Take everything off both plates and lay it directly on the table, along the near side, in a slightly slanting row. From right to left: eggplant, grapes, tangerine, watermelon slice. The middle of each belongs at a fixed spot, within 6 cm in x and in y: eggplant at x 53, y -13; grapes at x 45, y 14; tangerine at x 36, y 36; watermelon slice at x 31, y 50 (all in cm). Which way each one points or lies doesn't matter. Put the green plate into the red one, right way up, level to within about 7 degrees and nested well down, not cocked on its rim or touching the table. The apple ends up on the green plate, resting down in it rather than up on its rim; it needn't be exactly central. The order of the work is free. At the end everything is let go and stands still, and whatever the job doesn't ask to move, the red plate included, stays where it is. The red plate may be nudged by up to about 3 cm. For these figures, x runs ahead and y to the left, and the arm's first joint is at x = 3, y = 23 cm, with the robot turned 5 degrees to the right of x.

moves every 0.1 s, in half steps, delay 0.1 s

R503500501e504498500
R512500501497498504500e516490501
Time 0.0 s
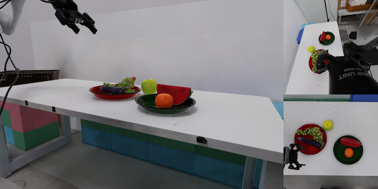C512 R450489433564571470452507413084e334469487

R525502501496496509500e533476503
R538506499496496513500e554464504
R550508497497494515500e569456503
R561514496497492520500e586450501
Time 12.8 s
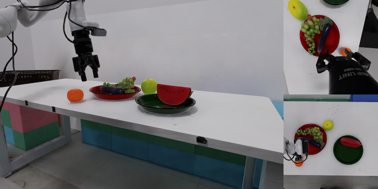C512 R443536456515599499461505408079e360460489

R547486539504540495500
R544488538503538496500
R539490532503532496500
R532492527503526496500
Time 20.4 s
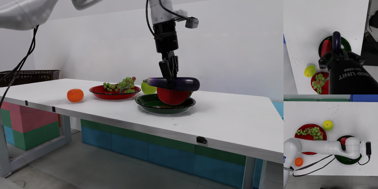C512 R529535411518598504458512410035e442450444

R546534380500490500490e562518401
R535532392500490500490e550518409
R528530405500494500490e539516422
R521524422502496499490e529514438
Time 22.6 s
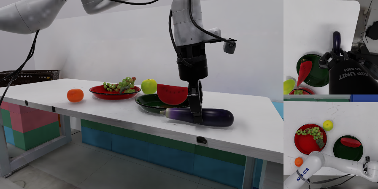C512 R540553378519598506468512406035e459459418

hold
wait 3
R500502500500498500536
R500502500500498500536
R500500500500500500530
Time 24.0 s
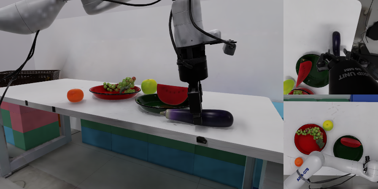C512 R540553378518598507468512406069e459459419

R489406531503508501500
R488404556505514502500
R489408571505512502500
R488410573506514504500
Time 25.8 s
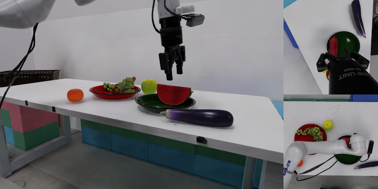C512 R530530426514598515437521425069e444448439

R497502508
hold
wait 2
R505530504
R510556506
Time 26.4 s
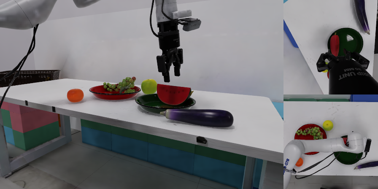C512 R529532429514598515436521426069e443449442

R506564508
R503538505
R504530507
R505532506
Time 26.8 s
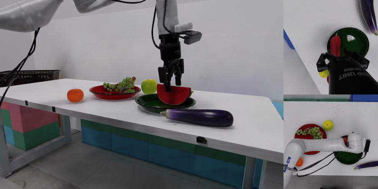C512 R531542430514598515436521426069e445454444

R501534506
R501526506
R501520506
R502518504
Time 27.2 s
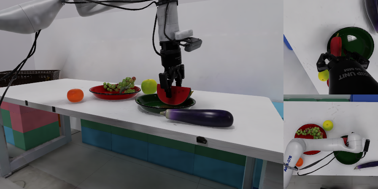C512 R531547431514598515436521426069e445457446

R502514504
R500512504
R499512503
R499512503
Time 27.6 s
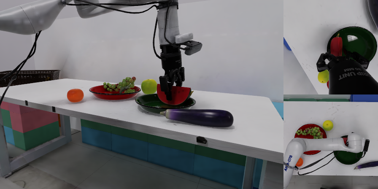C512 R532550431514598515436521426069e446458446

R502512504
R502508504
R499504503
hold
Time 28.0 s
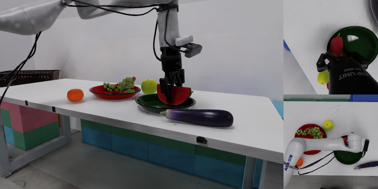C512 R532552431514598515436521426069e446459447

hold
R500500500500500500460
R500500500500500500460
R500500500500500500460
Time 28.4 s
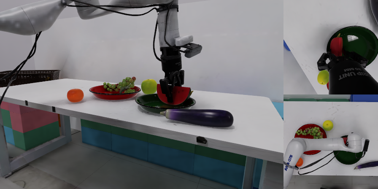C512 R532552431514598515436521426056e446459447

R500500500500500500460
R501500502500500500460
R501500502
R500500500
hold
R494472496
R489444492
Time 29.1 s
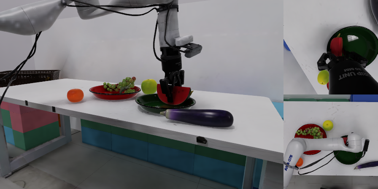C512 R532551431513598515436520426056e446458447

R470422498496498502490
R449420506494498505490
R467452510
R493482508
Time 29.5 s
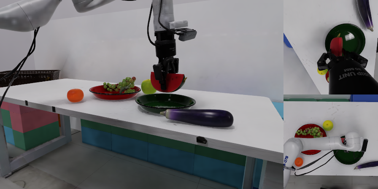C512 R525538431511599513436517425056e442452447

hold
hold
R497496504e496496502
R489486522504500500490e485484506
R477472548510500497490e468468512
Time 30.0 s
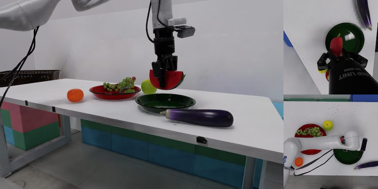C512 R524537432510599513436517425056e440450448

R463456568514502497490e448452517
R444444589517500498490e432438521
R428436604519498497490e414428521
R411430615520498499490e396422522
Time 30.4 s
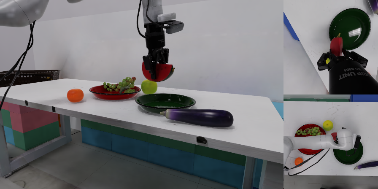C512 R514529446511597523435525428056e429441451

R388428620521496501490e380422521
R368432619519494502490e365424517
R349442613514494502490e350430514
R333452604510492502490e336438510
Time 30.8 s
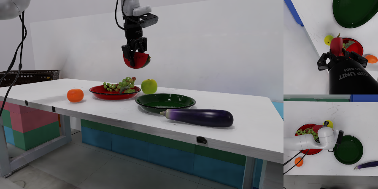C512 R490517470509593536436533431056e405426455

R319468586505490504490e332452505
R314486566499490503490e328468503
R313506544495490503490e326482499
R319524519489492501490e329498495
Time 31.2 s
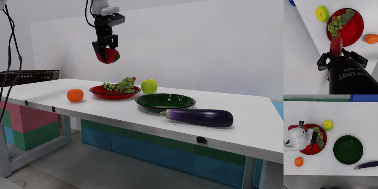C512 R453514485503592538438531428056e372417456

R332540496487494500490e335514494
R346554476481496498490e345528496
R365564457479498498490e359538496
R389568445478500496490e375546497
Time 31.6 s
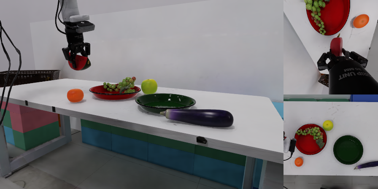C512 R418524483500596527440522423056e341420455

R409568436479504495490e391550497
R428564434479504495490e408550500
R445554436482504496490e427548502
R460544444485504497490e443540502
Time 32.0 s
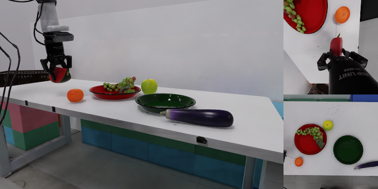C512 R400538470502599512439511422056e321429454

R474532457488504495490e458532501
R487518475494502496490e475520499
R497506490e491508500
hold
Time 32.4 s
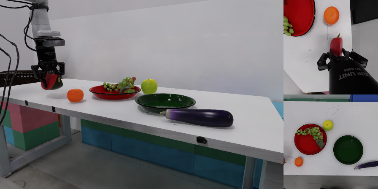C512 R395544462504600505437507422056e313434455

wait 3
R500512500
R500524500
R497528499
R497524499
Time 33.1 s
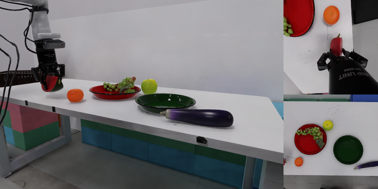C512 R395547462505600506437507422056e313435456

R499518498
R499514498
R498512501
R498512501
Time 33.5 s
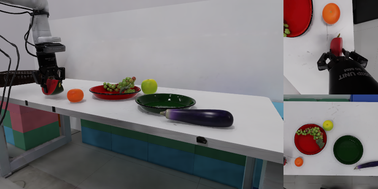C512 R395550462505600506437507423056e314436457

R497512499
R497514499
R497510499
R499504498
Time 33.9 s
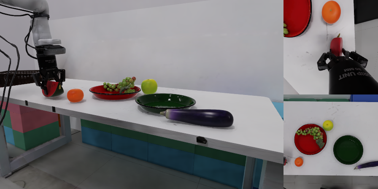C512 R395552462505600506437507423056e314437458

hold
hold
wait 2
R498500501500500500528
R498500501500500500528
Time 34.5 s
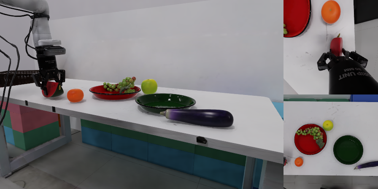C512 R395553462504600505437507422058e314437458

R500500500500500500523
R500500500500500500507
hold
hold
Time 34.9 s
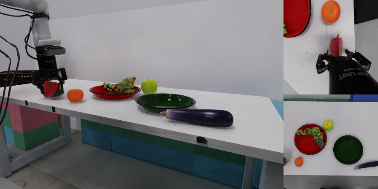C512 R395553462504600505437507423083e314437458

hold
R499462498
R496424497
R524402508503504496500
R545398513504506494500
R566408520505508493500
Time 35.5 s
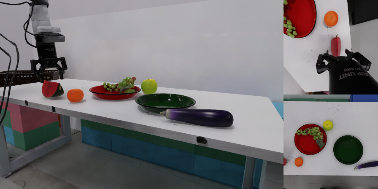C512 R398537462506600505435508424083e314433453

R582422523505512493500
R550460515503508496500
R513492504
R497502499
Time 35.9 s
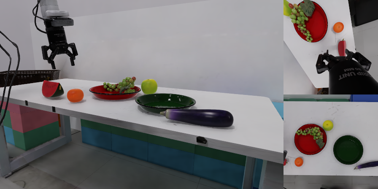C512 R409525465510599507432512428083e321426451

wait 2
R506498504e509494500
R527494513e528486502
R554488526502498499500e556474508
R580488538e583468514
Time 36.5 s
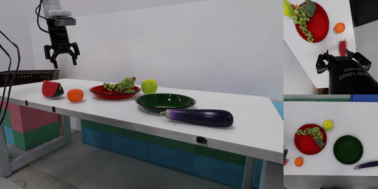C512 R413524467511599507432513428083e325424452

R603492544503500501500e607468517
R622502545503500501500e627472520
R635512543503504501500e638480524
R639524539502506499500e642492524
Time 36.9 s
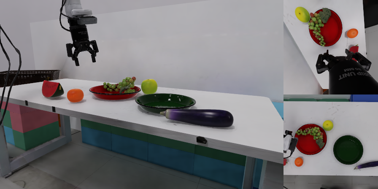C512 R436522476513599509432515428083e346419455

R639534530500506500500e640504523
R629542519500506500500e633514522
R613546510500506500500e615520518
R585540504e587520512
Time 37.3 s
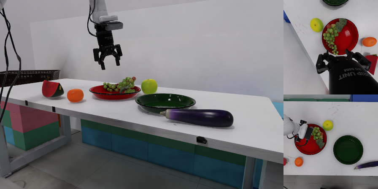C512 R464527482515598509429517431083e371420460

R552526500500504500500e554514508
R520512499e521506502
R503504501
hold
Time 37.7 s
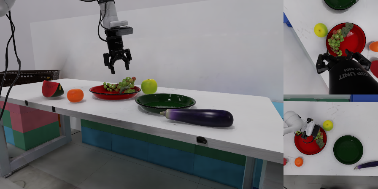C512 R473531483515598509428517433083e381422461

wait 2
R505530502
R508554503500502500500
R505560502499504503500
R503534501
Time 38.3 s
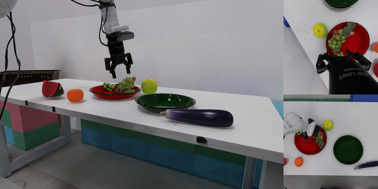C512 R475538483516598509427518434083e383424462

R501528502
R504528503
R502530504
R503524501
